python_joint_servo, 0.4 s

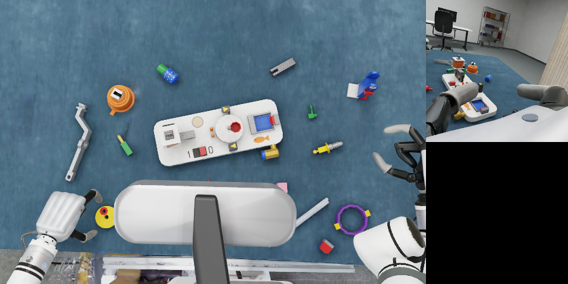R joints 45 -123 -90 -71 26 127 112, 338 -305 219, 39 92 7, 89 -40 22, 43, tips -3 89 131, -16 126 153, -14 79 81, -30 80 71, -46 83 61. L joints 7 -71 -4 -90 109 56 2, 182 318 59, -7 -58 -81, 99 -10 -1, 63, tips 3 79 136, 19 136 150, 18 80 82, 34 81 71, 54 79 71. Camera 199 41 1120, 15 0 -99, 1 -100 0
right.servo_j([0.793, -2.147, -1.574, -1.246, 0.460, 2.217, 1.955])
right.gripper.move(0.043)
right.move_thumb(-0.003, 0.089, 0.131)
right.move_index(-0.016, 0.126, 0.153)
right.move_middle(-0.014, 0.079, 0.081)
right.move_ring(-0.030, 0.080, 0.071)
right.move_little(-0.046, 0.083, 0.061)
left.servo_j([0.122, -1.234, -0.078, -1.579, 1.897, 0.978, 0.027])
left.gripper.move(0.063)
left.move_thumb(0.003, 0.079, 0.136)
left.move_index(0.019, 0.136, 0.150)
left.move_middle(0.018, 0.080, 0.082)
left.move_ring(0.034, 0.081, 0.071)
left.move_little(0.054, 0.079, 0.071)

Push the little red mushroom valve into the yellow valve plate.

right.gripper.move(0.048)
right.move_thumb(-0.002, 0.090, 0.130)
right.move_index(-0.016, 0.125, 0.152)
left.servo_j([0.122, -1.296, -0.074, -1.522, 1.897, 0.980, 0.041])
left.gripper.move(0.069)
